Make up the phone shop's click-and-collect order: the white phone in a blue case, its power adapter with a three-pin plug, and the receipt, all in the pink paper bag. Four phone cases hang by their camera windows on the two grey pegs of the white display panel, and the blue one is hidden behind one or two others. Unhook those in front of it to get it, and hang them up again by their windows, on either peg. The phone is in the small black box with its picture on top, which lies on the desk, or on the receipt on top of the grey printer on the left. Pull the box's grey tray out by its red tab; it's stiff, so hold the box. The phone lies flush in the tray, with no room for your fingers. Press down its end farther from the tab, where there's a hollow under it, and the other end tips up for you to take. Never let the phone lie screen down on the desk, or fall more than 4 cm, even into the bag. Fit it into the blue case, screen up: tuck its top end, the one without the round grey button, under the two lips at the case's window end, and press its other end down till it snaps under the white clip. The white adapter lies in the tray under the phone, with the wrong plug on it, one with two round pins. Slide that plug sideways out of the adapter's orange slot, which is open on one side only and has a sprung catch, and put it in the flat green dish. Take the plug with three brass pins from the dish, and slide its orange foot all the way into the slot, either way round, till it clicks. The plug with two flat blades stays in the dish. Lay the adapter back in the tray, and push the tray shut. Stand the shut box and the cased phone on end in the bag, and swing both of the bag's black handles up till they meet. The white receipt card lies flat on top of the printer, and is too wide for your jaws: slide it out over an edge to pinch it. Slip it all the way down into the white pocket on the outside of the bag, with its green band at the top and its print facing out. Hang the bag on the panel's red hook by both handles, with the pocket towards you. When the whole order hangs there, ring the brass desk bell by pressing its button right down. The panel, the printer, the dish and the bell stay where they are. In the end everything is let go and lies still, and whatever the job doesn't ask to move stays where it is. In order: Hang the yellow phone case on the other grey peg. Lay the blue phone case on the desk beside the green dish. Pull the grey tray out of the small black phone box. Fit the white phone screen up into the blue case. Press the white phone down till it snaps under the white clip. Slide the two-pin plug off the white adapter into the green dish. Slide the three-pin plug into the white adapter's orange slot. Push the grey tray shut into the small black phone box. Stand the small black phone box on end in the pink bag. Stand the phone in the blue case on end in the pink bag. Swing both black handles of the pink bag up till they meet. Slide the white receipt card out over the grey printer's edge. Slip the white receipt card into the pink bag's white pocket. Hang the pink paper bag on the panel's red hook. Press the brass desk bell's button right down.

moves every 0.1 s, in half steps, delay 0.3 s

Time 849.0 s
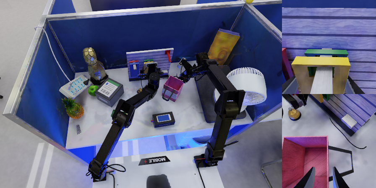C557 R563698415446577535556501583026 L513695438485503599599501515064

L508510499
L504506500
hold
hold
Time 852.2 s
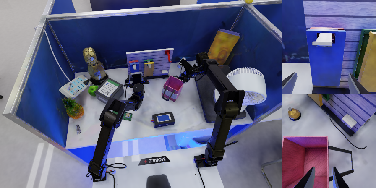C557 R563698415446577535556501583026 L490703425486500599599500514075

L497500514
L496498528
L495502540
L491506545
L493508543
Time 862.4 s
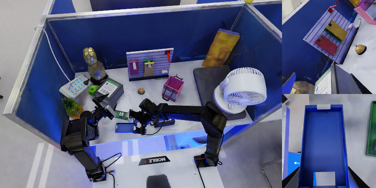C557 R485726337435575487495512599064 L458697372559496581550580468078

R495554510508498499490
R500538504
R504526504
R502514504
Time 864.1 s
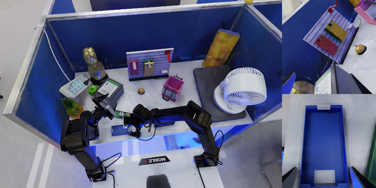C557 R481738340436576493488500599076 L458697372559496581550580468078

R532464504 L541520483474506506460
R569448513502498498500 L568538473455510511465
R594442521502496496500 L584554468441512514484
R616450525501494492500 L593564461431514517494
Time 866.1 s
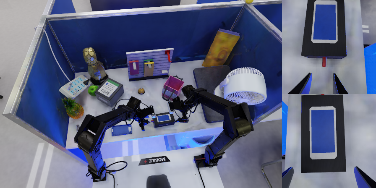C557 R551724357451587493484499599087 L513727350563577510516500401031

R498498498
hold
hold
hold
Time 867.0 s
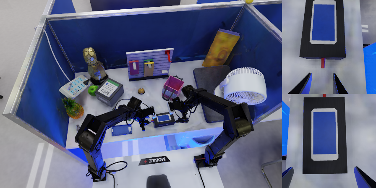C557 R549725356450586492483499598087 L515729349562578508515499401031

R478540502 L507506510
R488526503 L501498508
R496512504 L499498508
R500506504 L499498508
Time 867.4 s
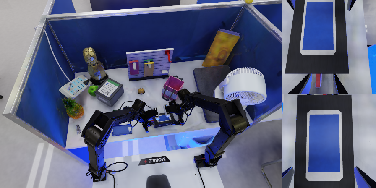C557 R545733355450586491482500598087 L519733350563578508515498401031

R502506502 L499498508
R502506502500500498460 L500498506504498500470
R502506502500500498460 L500500504502498500470
R502504502502500498460 L500500500500498498483
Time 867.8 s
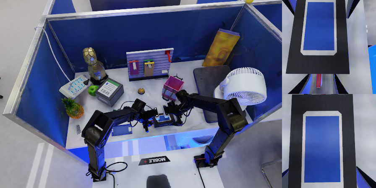C557 R544733356449586492483499598087 L519733350562578509515499401031

R502504502502500498460 L500500498500500500495
R502504502502500498460 L500500498500500500495
R502504502502500498460 L500500498500500500495
R502504502
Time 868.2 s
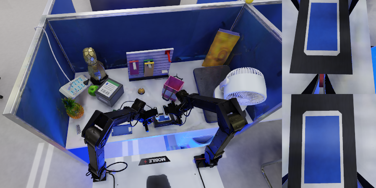C557 R544734356449586492483500599072 L519733351563577510517500401006

hold
R512504503 L480500496
R525504506 L459502493
R537504507 L445502486
R547504509 L437502485
R551504508 L435502485
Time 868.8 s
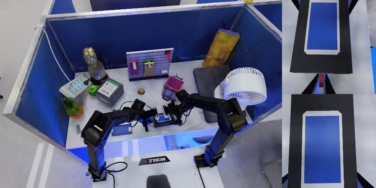C557 R544734356448585491482499598072 L517733350563577511517500402006

R551504508500502494490 L435502485
R549504506499502492490 L439502485
R547504507499502492490 L441502484
R535504505499502492490 L463502489
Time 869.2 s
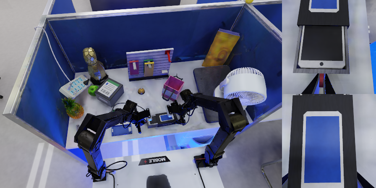C557 R550734357447584491482499598072 L506733348563577511517500401006

R524504504501502492490 L483502493
R518504503501502492490 L494502496
R518504503501502492490 L494500496
R518504503501502492517 L494502496498502502535
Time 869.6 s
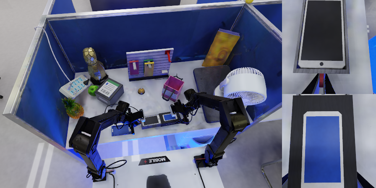C557 R554734357447584491482499598072 L499733347563577511517500401006

R518504503501502492517 L494502496498502502535
R512502503502500494515 L498500498498500500527
R490492495498498506500 L502498500500500500508
R488492495499498508500
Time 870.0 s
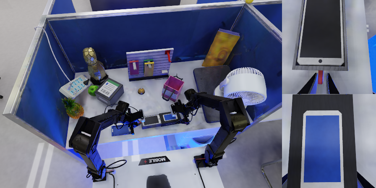C557 R558735359453588493484499599085 L498733346563577510516499401033

R490494497498498506500
R492496499
R496498498
hold
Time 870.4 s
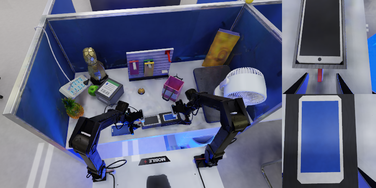C557 R557735358451587492483499599087 L498733347563577510516500401040

hold
hold
hold
R484482497 L504484502502500494534
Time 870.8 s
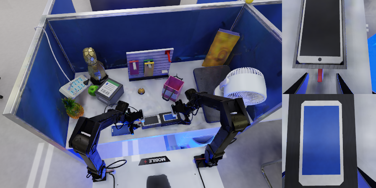C557 R556734358451587492483499599087 L498733347563577510516500401040

R465464495 L508466503501500490534
R439442491 L516450503503502484522
R427432487 L520442501501502480505
R419450484 L518446497499502482500
R419474486498508498500 L516450497499500484500
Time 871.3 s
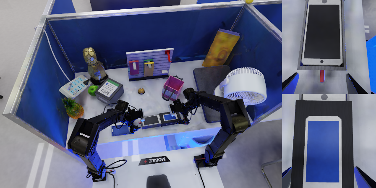C557 R550728357450586491481499598087 L499728348566574512516501401074

R421490488498508498500 L510472497499500488500
R421494496500506498500 L506488498497502492500
R446508502502506498460 L504496498
R470518504502506498460 L504498498
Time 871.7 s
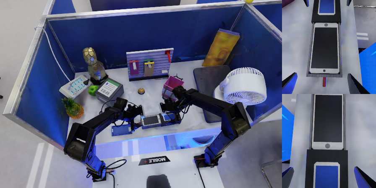C557 R534721353450586490481500598087 L502720348572568512516501401074

R491526509504506498460 L504500496
R497530508504504498479 L504500498
R499530508504502498491
R501530508
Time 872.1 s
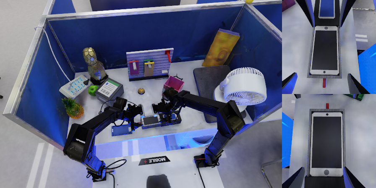C557 R526724352450586490482501598043 L502719348573567512516500401074

R501518508
R500510506
R500504506
R500504506
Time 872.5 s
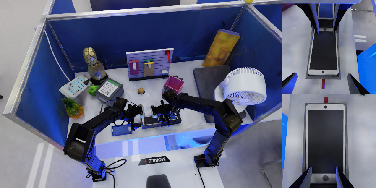C557 R526728352450586491482500598035 L502719348573567511515499401074

R500504506
R500504506
R502504504
R502504504
R502504504
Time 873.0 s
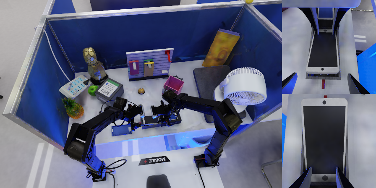C557 R526728352450586491482500598035 L502719348574567511515499401074

R502504504
R502504504
R502502504
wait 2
L514514501
L528528504502500498500
L535536507502498496500
L535536511
L521522510
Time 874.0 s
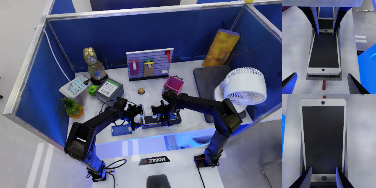C557 R526728353450586491482500598035 L504721348574566511515499401074

L507510508
L498504504
L496504502
L496504502502498502460
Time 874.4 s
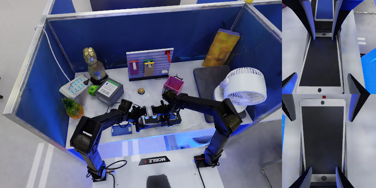C557 R526728353450586492482499598035 L509725349576564511515499401074

L498502502502500502460
L498500502502500500460
L498500502502500500460
L500500500500500500460
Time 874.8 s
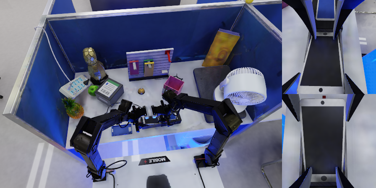C557 R526728353450586492482499598035 L509726349575565512516499401058

L500500500500500500460
R502484500
R504466500
R506450498495500518500 L490492499
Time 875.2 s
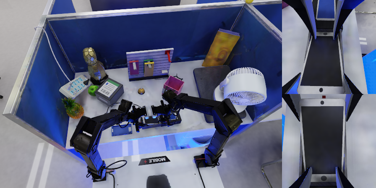C557 R526728353450586492482499598035 L509726349575565512516499401058

R499436492489498539500 L482484497
R493436488486496557500 L473472492501500492490
R489438487487494567500 L469464490503502482490
R487442487489492565540 L481474493507504461490
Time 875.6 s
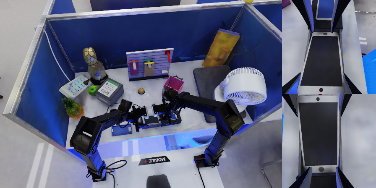C557 R529724355446584494486498599035 L507725349575566512517499401058

R485444489492492557540 L496486494510506445490
R485454489495492538527 L506492496512506443490
R487464489498492524508 L508484497512506447490
R489472489499494514500 L508480499509506465490
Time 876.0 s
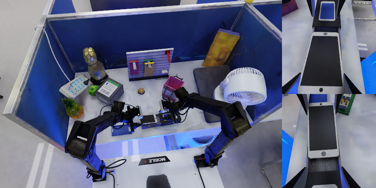C557 R530719354425565490487500599057 L502723348582555515518499402058

R489476489497494512500 L508480499505506482490
R489476489497494512500 L506484498501506492490
R489476489497494512500 L506490494500506494490
R493480490499496508500 L506492494500506494490
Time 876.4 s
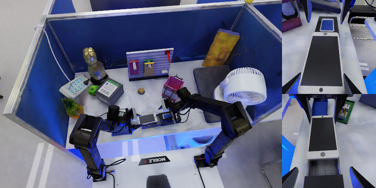C557 R529717354420559489486499599074 L502723348593533517518500402058

R496486494 L504492494500506496490
R498492496 L502494496
L502496498
hold
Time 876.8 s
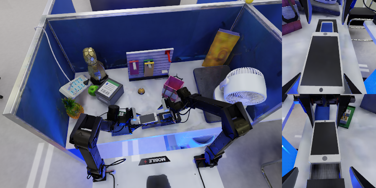C557 R528714353418555487484499599074 L503722348594531516517500401058

hold
hold
hold
R488508499498500502500
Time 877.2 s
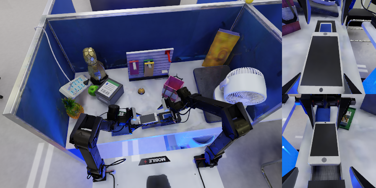C557 R528714353417555486483499599074 L503722348594531515516499401058

R478516496
R472524496
R472526496498502502500
R472526498
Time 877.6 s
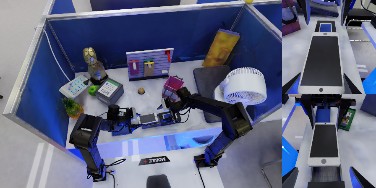C557 R526714352417554486482499598074 L503722348594530515516499401058

R472526500498502502500
R482520503
R494512504
R500506504
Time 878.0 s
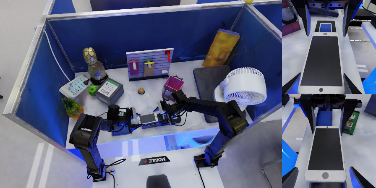C557 R520718351416551484481499598074 L503722348594530515516499401058

R502508504
R502508504500504498460
R502508504500504498460
R502506504500502498460
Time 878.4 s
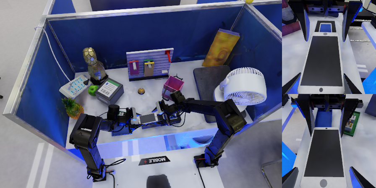C557 R519719351415551484482500598074 L503722348594530515516499401058

R502504504500502498460
R502504504500502498460
R500504504500502498460
R500504502
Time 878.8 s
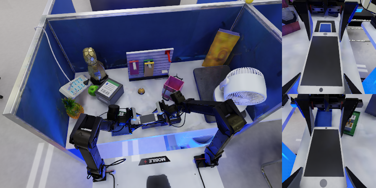C557 R519719351415551485482500598058 L503722348594531515516499401058

R502504504
R502504504 L500500500502498498519
L500500500502498498519
L500500502502500500517
R495490492500496504490 L498508498
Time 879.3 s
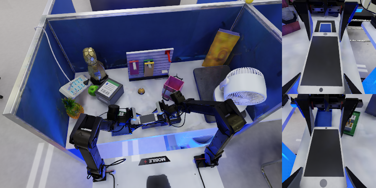C557 R519719351415551485482500598058 L503722348594530515516500401059

R495488492500496506490 L498508498
R495490492500496506490 L498506498
R496490494 L500504498
R510492499 L480496496498498504500
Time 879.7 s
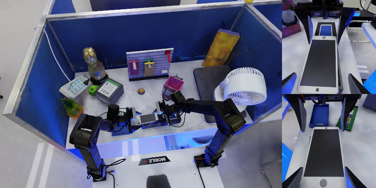C557 R520721352417554487485500599058 L503721348594529515516500401076

R524494504 L460488495498498506500
R536498505 L453496487495500535500
R538500503 L458508479491504561500
R538498501 L458526473486504581500
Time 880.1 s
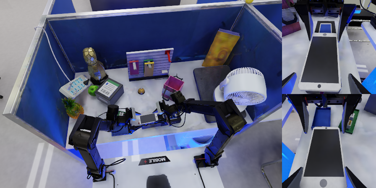C557 R521719352415552486484500599058 L499721348593532516517500401076

R536496501 L456538469483502590500
R536496503 L456536471483502592500
R534496503 L454530473485500591500
R522496500 L450528476487500589500
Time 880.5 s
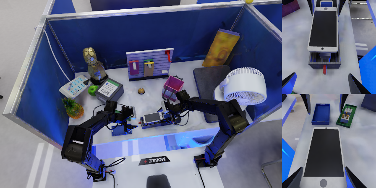C557 R529720353416552486484500599058 L492722345572568512515501401076

R508498497 L448528476485498589500
R500498496 L454522481488498575500
L461516485491496561500
L473506490495496536500
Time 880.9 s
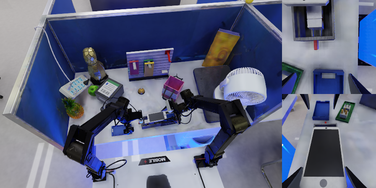C557 R533719354416552486484500599058 L486726342526597503511500401076

L484500495499498518500
L490498499500498506500
L494498500
L494498500
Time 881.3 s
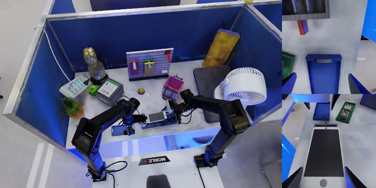C557 R533719354416552486484499599058 L482728340501600499512499401076

L494498500
L496498500
hold
hold
hold
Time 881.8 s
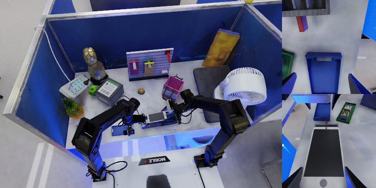C557 R533719354415552486483500599058 L481728339500600499512499401076

L500512500
L500524500
L500536500
L500538502
L502538502
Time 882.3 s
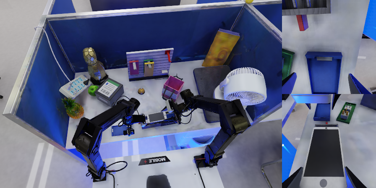C557 R533719354415552486483500599058 L481730339499600500512500401076

L502536502
L502524502
L502510502
L500504502
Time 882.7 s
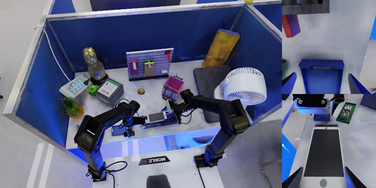C557 R533719354415552486483500599058 L481736339499600499512499401076

hold
L500504500500500500460
L500504500500500500460
L500504498500500500460
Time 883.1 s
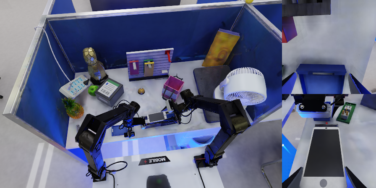C557 R533719354415552486483500599058 L481737339499600500512500401076

L500502498500500500460
L500502500500500500460
hold
hold
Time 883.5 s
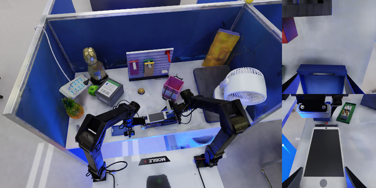C557 R533719354415552486483500599058 L481737340499600500512500401063

L498488500500494500490
L494474502500486500490
L483476511500456500490
L476482522500430500490
L466490527500406500490
L464492529500396500490
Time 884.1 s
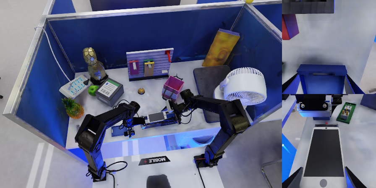C557 R533719354415552486483500599058 L480735340499600500522500402064

L460492525500390500490
L459492521500388498490
L455494513500388498490
L455492509500388498490
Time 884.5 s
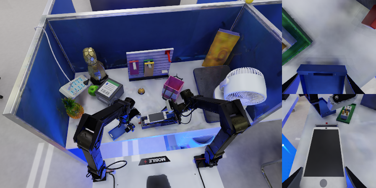C557 R533719354415552486483500599058 L474735344499600500568500427064

R479498494500502496490 L452492504500388498490
R461498487499504492490 L452492500500388498490
R430502477501510486490 L453492491500390498490
R414506474501518482490 L457492487502390498490
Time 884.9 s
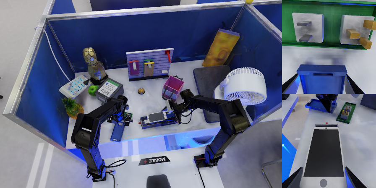C557 R532719353415551486483500599058 L465735346499600500600501496063

R396504472501522482490 L460492481502388498490
R392500474503526482490 L462492479502388498490
R388500474503526480490 L466492474502390498490
R386500478503528480490 L468494472502392498490
